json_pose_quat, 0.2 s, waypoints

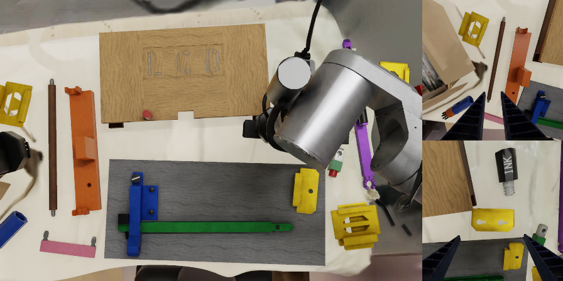R 380 -156 67, 7 -6 -100, -7 -100 5, 103. L 340 302 144, 20 6 -98, 26 -97 -1, 26. Camera 304 1 749, 10 -3 -100, 0 -100 3
{"right": {"position": [0.380, -0.156, 0.067], "rotation": [0.028, 0.998, -0.033, 0.036], "gripper": 0.103}, "left": {"position": [0.340, 0.302, 0.144], "rotation": [0.017, -0.986, -0.128, -0.105], "gripper": 0.026}}

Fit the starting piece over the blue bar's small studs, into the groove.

{"right": {"position": [0.385, -0.159, 0.068], "rotation": [0.027, 0.998, -0.051, 0.040]}, "left": {"position": [0.339, 0.300, 0.143], "rotation": [0.015, -0.986, -0.127, -0.105], "gripper": 0.025}}
